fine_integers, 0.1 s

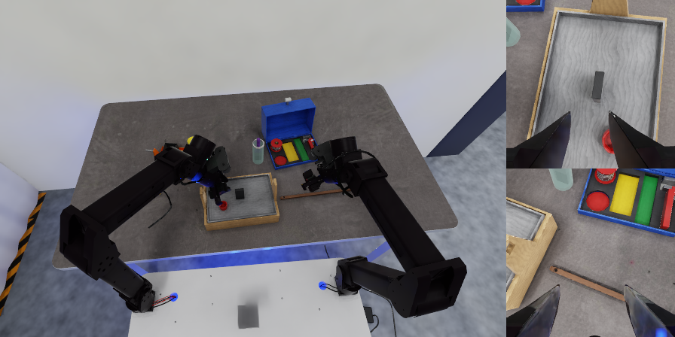R 295 -237 182, 52 23 -82, 42 -91 0, 55. L 295 41 152, 16 -48 -86, -97 -21 -6, 32. Camera -127 -16 881, 55 -4 -83, -8 -100 -1
29519,-23677,18180,-28197,-6209,-8765,5481,29523,4107,15201,21550,-17607,6415,3180

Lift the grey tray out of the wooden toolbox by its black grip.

29508,-23699,18196,-28187,-6223,-8767,5500,29177,3327,15040,21040,-18360,5652,3326
